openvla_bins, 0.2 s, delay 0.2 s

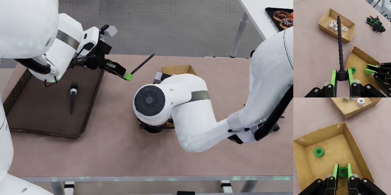R 47 67 954, 11 19 98, 96 23 -15, 21. L -69 -73 980, 74 41 54, 51 19 -84, 25. Camera 709, 8 -73 -67

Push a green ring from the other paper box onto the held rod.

130 108 121 117 122 136 0 128 128 128 128 128 128 0
